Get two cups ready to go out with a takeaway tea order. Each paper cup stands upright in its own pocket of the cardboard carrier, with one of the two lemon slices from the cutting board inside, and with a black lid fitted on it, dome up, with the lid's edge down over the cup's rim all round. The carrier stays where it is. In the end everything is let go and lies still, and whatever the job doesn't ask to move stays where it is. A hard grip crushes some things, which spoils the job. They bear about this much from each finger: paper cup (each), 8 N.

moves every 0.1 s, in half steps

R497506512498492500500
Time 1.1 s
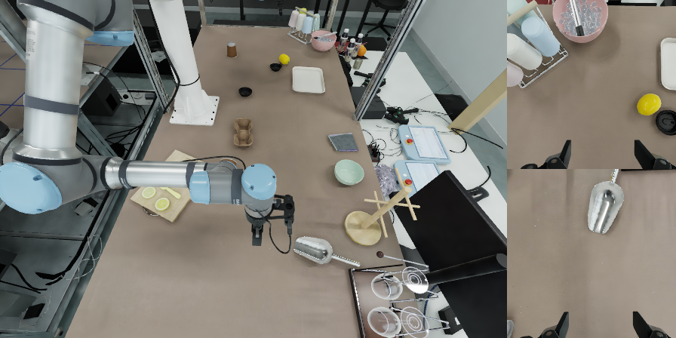C555 R507680316500600502495502400088 L558663709515599501496501400087

R491524545496468500500
R477546594494436499500
R458566648492400497500
R438576696493372495500
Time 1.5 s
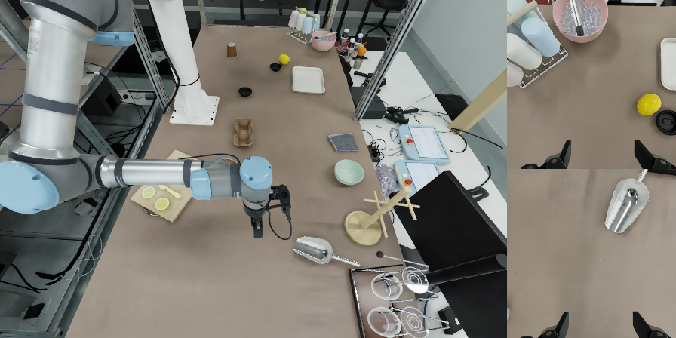C555 R505685326500600500518500402088 L558663709515599501496501400087

R418572730497354492500
R429552687499384494500
R421538688505386493500
R421522670507400493500
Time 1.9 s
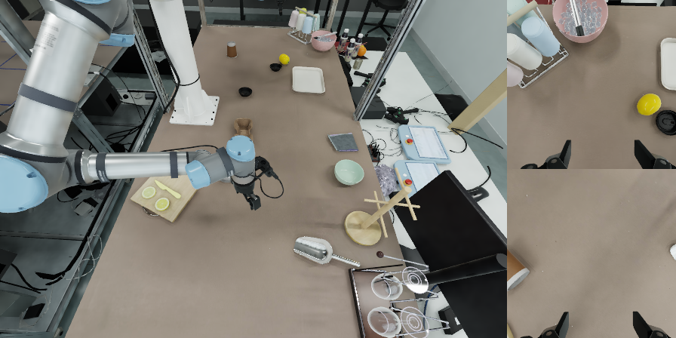C555 R496692350503600500565498424088 L558663709515599501496501400087

R430514643509418495500
R447506602506442497500
R466502562504464497500
R482500534502480498500
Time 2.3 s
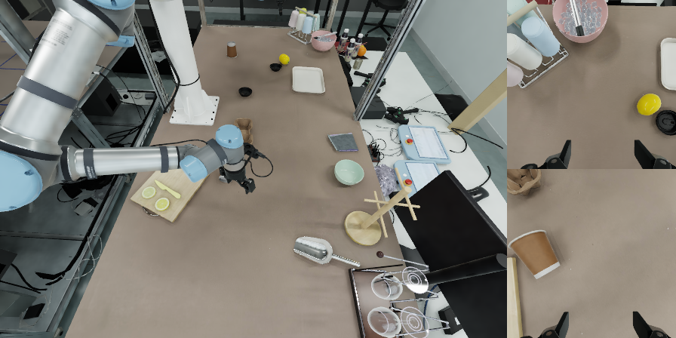C555 R489694363504600503583498444088 L558663709515599501496501400087

R490500517502490498500
R495498507
R498498504
hold
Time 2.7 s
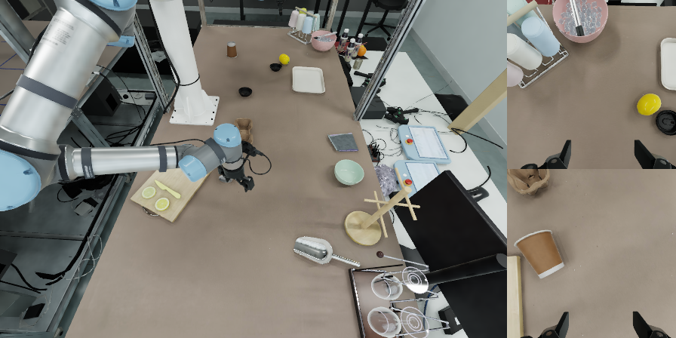C555 R489694365505600504585498447088 L558663709515599501496501400087

hold
hold
R496508514500494500500
R485524555502478500500
R463546610508456497500
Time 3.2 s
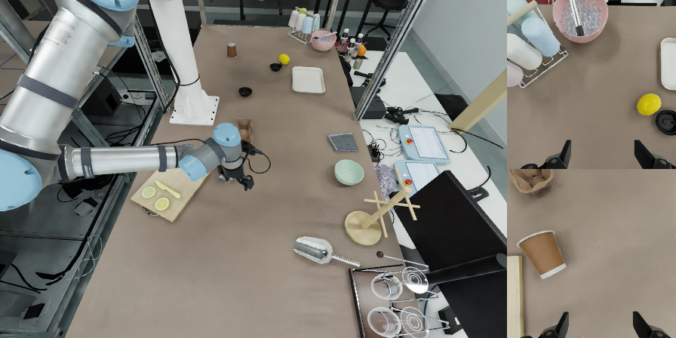C555 R488695367505600505587498450088 L558663709515599501496501400087

R436562665515438496500
R409568703523426495500
R394560709527426495500
R400546675525440497500
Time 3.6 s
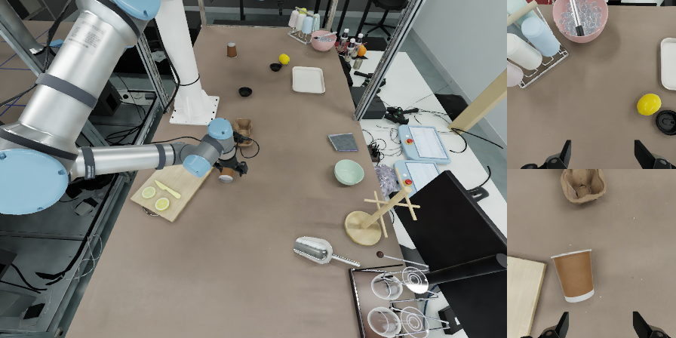C555 R479702389504599514597499476088 L558663709515599501496501400087

R425528624518458498500
R453516575512476499500
R473508539506488501500
R488504517504494500500
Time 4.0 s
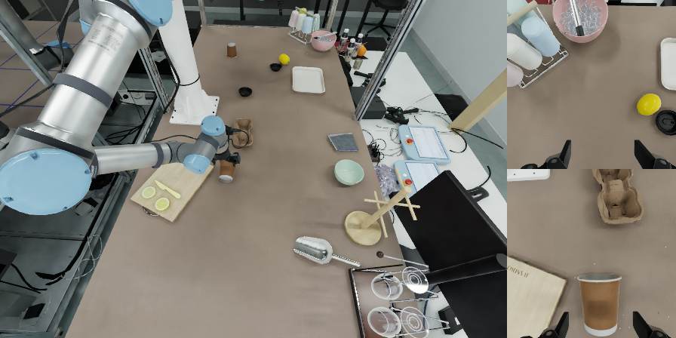C555 R472705401502598520599500490088 L558663709515599501496501400087

R495502507
hold
hold
hold
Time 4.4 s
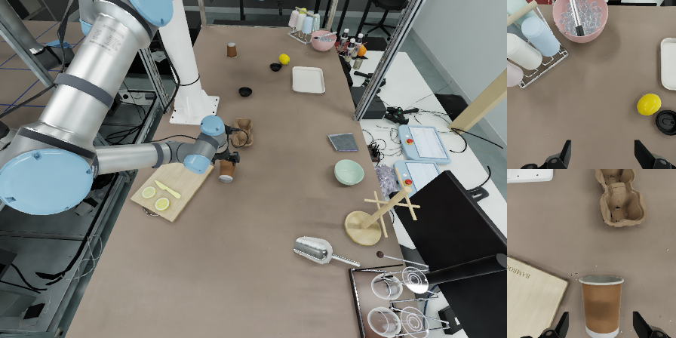C555 R471705401502598521600500491088 L558663709515599501496501400087

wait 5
R506540503
R512614514
R514650520
R510634519
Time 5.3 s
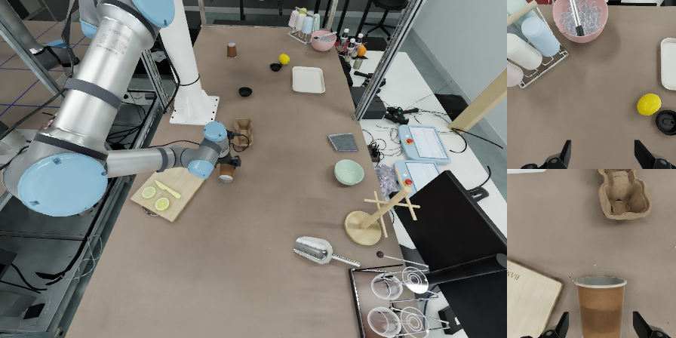C555 R472715402502598521600500491088 L558663709515599501496501400087

R506596515
R503556510
R501528506
R500512504
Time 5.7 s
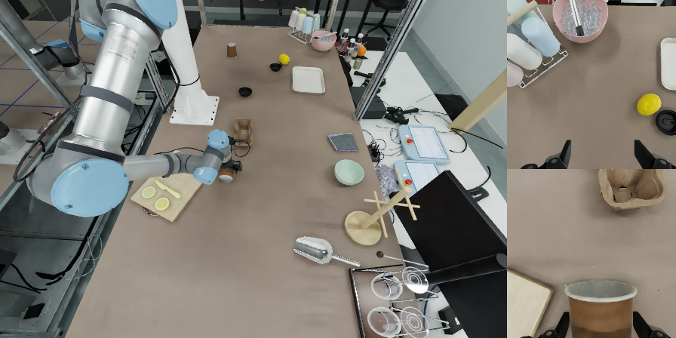C555 R473724403502598521600500491088 L558663709515599501496501400087

R500506502
hold
hold
hold
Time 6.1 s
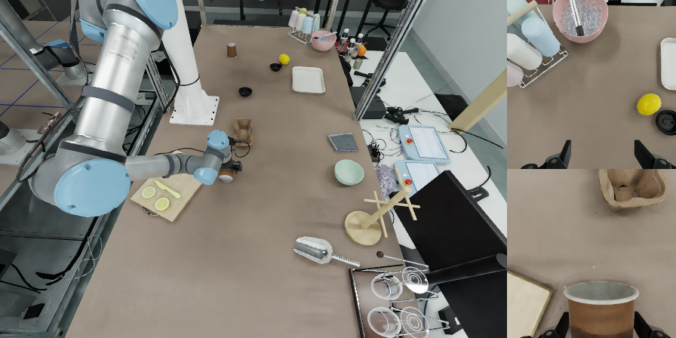C555 R473724404502598521600500491088 L558663709515599501496501400087

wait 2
R500498500500516500491
R502500500500532500491
R502500498500546500491
R504502498500556500490
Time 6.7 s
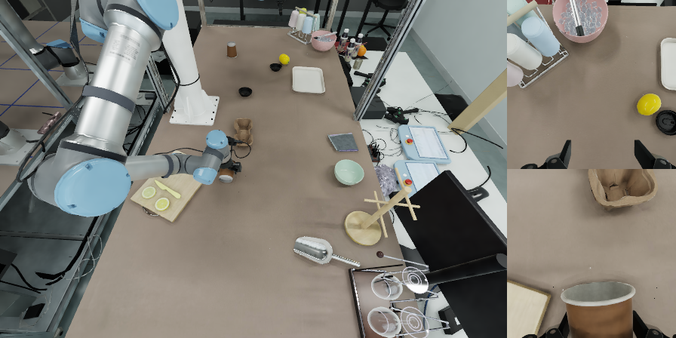C555 R473724404504598521598500480081 L558663709515599501496501400087

R504502497500562500500
R504500497500564500500
R504500497500564500500
R504500497500566500500
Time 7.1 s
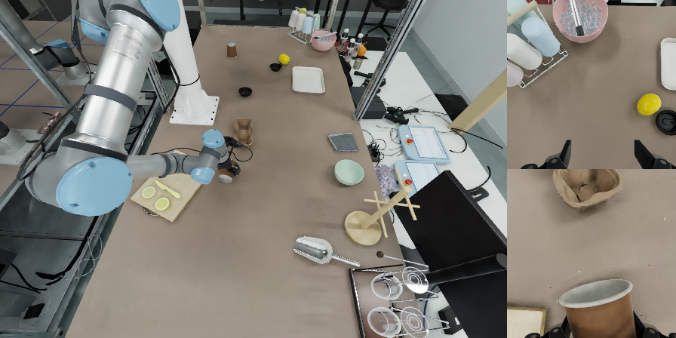C555 R474725404509598519590500456078 L558663709515599501496501400087

R502500496500566500500
R502500496500566500500
R503500494498566500500
R503500494498566500500
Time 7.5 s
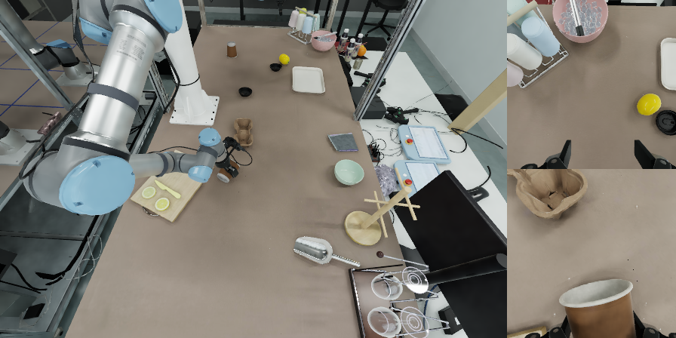C555 R474725403514598516574500433078 L558663709515599501496501400087

R503500494500566500500
R503500494500566500500
R503500494500566500500
R503500492500564500500
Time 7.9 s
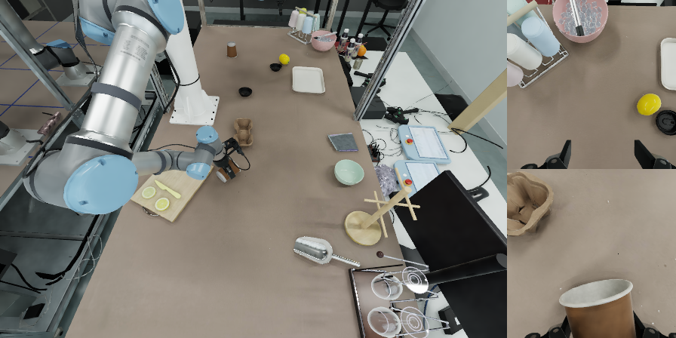C555 R475725403518598511553500415078 L558663709515599501496501400087

R501500492500564500500
R501500492500564500500
R501500492500566500500
R501500492500566500500
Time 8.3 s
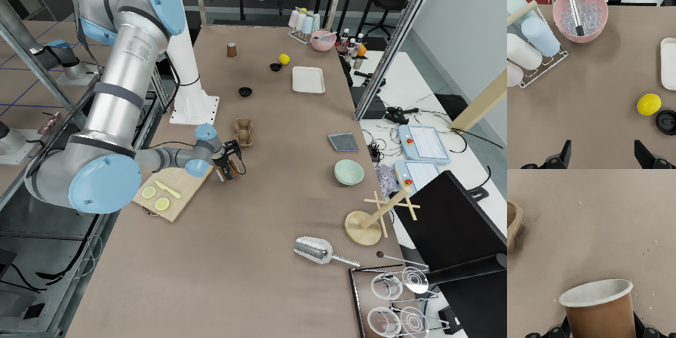C555 R475725402520598506529500404078 L558663709515599501496501400087

R501500492500566500500
R499500492500566500500
R499500494500566500500
R499498494500566500500
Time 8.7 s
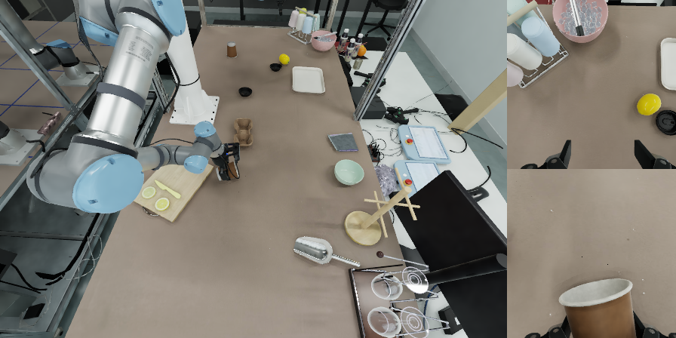C555 R475725401521598501501500400078 L558663709515599501496501400087

R498498496500566500500
R500498496500566500500
R498500496500566500500
R498500496500566500500
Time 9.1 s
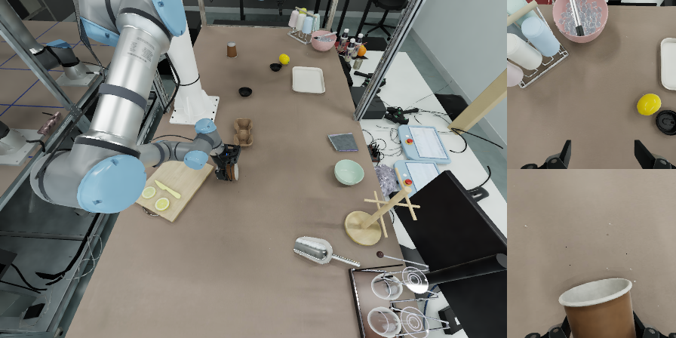C555 R475724401520598495474500403078 L558663709515599501496501400087

R498500498500550500500
R500500500500534500500
R500500502500506500500
R502500504500482500500
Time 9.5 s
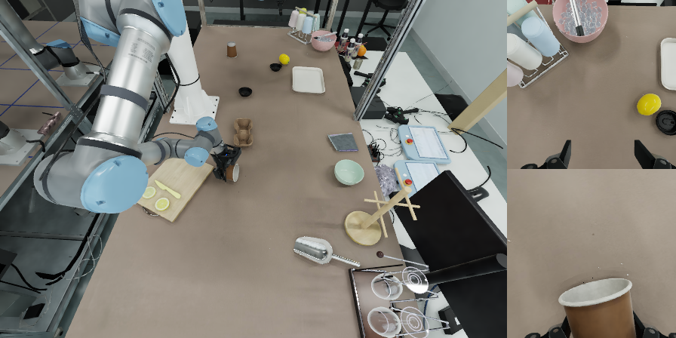C555 R475725400519598492459500409078 L558663709515599501496501400087

R502500504500464500507
R502500504500454500507
R500500500498448500510
R500500500498446500510
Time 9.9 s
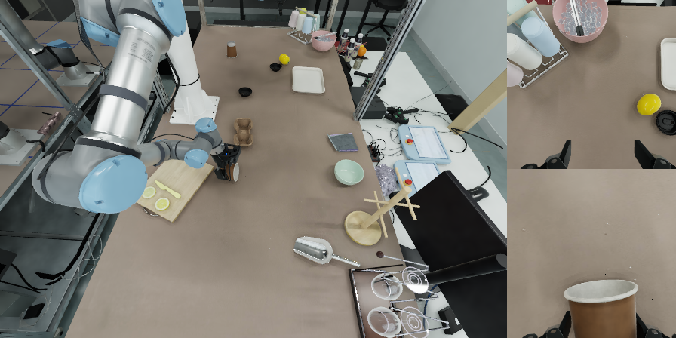C555 R475724401520598495475501403084 L558663709515599501496501400087

R500500500498458500506
R500502498500472500500
R498502498500484502500
R498502496500492502500
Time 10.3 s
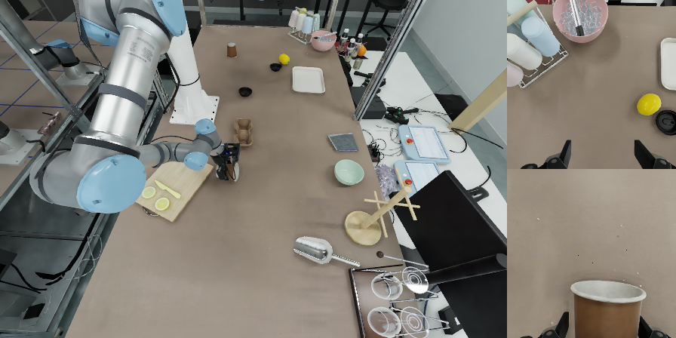C555 R475724402521598498489500401088 L558663709515599501496501400087

R498500496
hold
hold
hold
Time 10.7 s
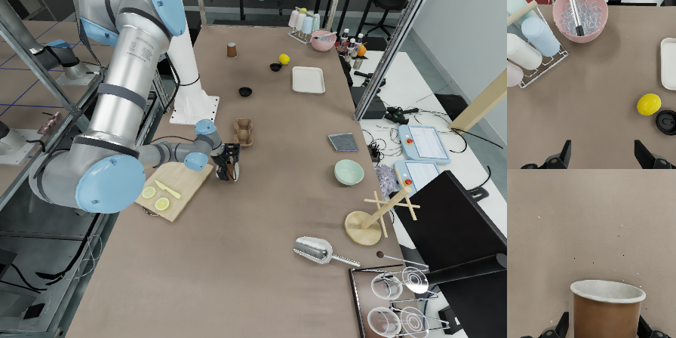C555 R475724401520598498491500400088 L558663709515599501496501400087

hold
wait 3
R502500496500510500500
R503500494500520500500
R505500495500520500490
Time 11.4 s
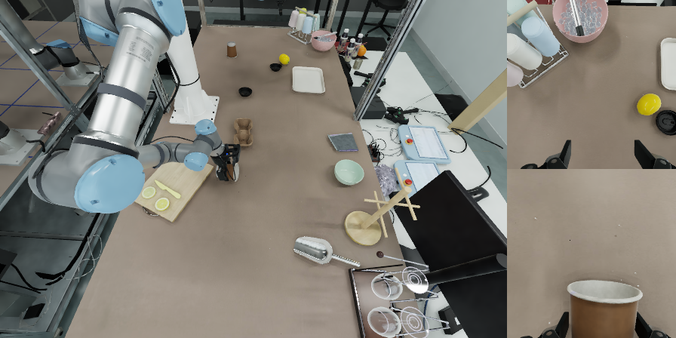C555 R475725400520598497487500401088 L558663709515599501496501400087

R502500498500516498490
R504498502500510498490
R502498504
R501498506
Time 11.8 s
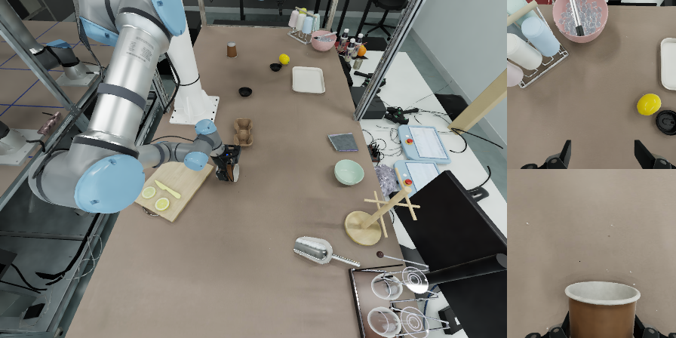C555 R475725400520598496482500402078 L558663709515599501496501400087

R501500506
R502500504
R502500504
hold
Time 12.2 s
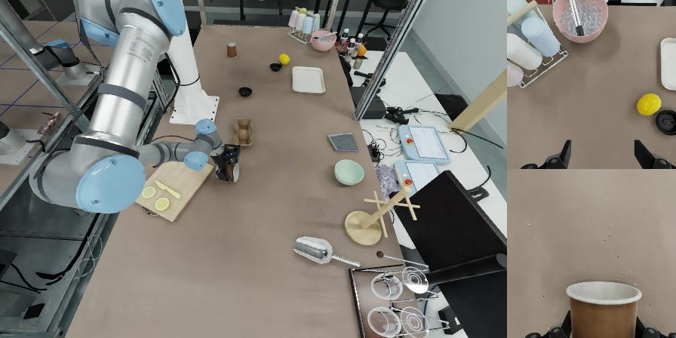C555 R475724400521598496482500402078 L558663709515599501496501400087

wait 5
R510498497
R523496495500500498500
R525496495
R533496492499500494500
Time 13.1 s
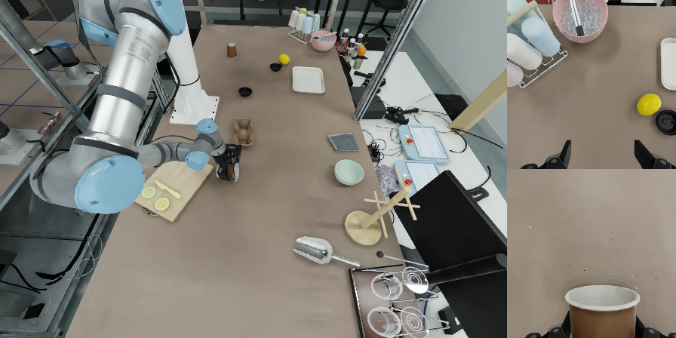C555 R477724400521598496482500402078 L558663709515599501496501400087

R537496490497500490500
R539492491496500479500
R544486489494500469500
R539480491491500457500
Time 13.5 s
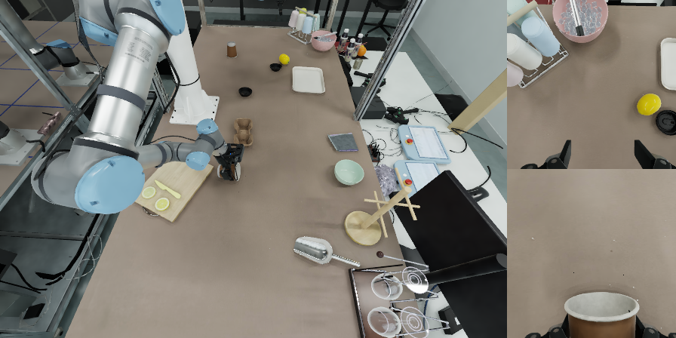C555 R482723400529596495482500402078 L558663709515599501496501400087

R535474490490500448500
R531468492489500440500
R529464493490500436500
R525462495490500434500
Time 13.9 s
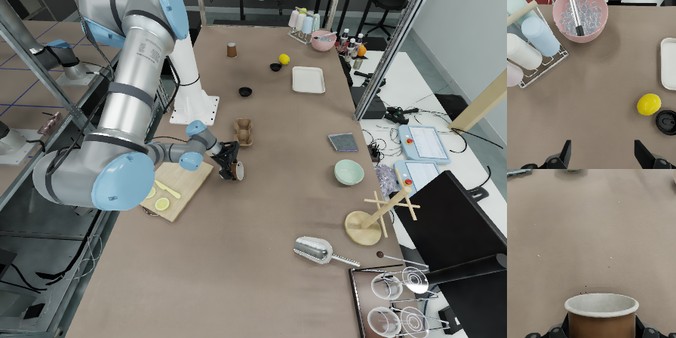C555 R486720399550586491482500402078 L558663709515599501496501400087

R523462495488500434500
R519462496488500434500
R516464498488500434500
R514466498488498434500
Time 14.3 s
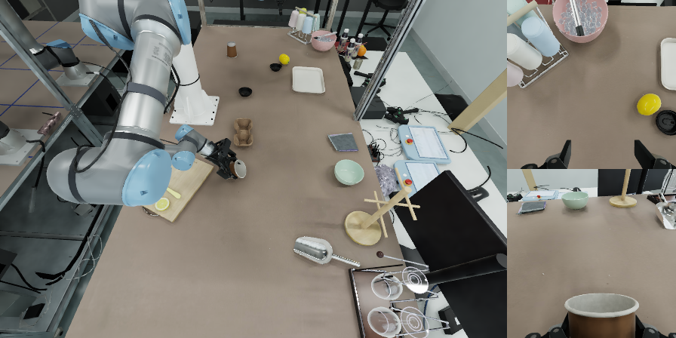C555 R489716398571569486481499402078 L558663709515599501496501400087

R512468497488498434500
R510468501490498436500
R510470503489496438500
R503482504492496447500
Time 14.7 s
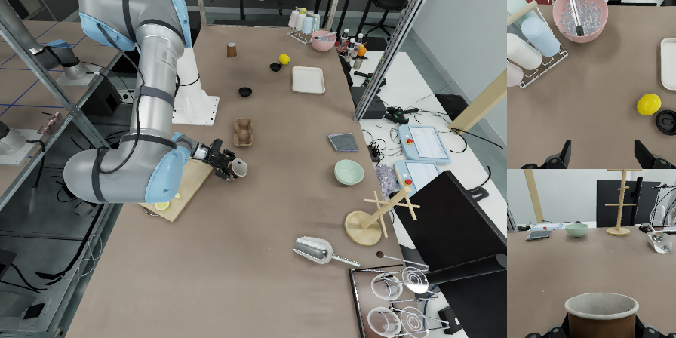C555 R490712397587547482480499402078 L558663709515599501496501400087

R499494506494496453500
R489502509496496467500
R483508508496496479500
R477510507497498490500
